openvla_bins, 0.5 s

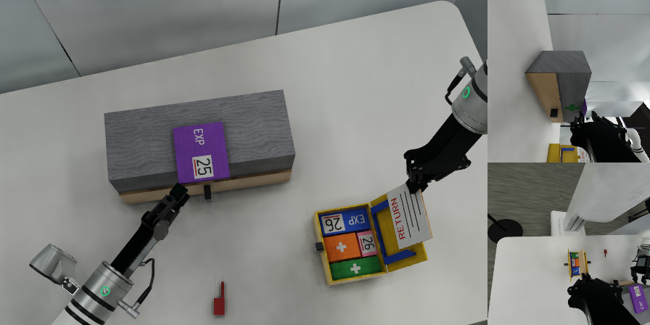R 235 30 725, -24 61 76, -95 3 -32, 3. L -98 51 800, 58 -77 27, 0 -34 -94, 26. Camera 900, 0 -33 -94

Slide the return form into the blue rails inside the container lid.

134 130 132 125 131 122 0 128 128 128 128 128 128 107
